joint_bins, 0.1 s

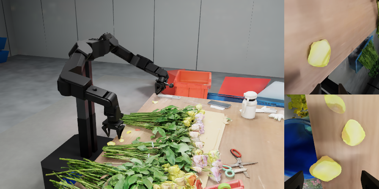R joints -49 65 58 -68 -3 76 14, 371 -509 45, 2 4 -100, 100 -7 1, 65. L joints 37 -47 -52 81 110 4 -74, 407 206 65, -16 -74 -65, -9 -64 76, 19. Camera 973 -1739 788, -31 89 -34, 94 33 0

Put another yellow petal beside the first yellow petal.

127 128 129 127 127 127 127 170 127 116 129 146 114 139 142 84
